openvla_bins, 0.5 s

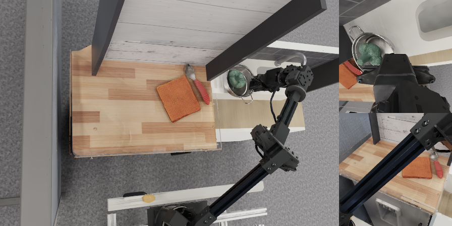R 257 -81 844, -58 11 81, 78 36 51, 5. Camera 716, 34 -19 -92

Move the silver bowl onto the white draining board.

127 129 132 127 125 126 0
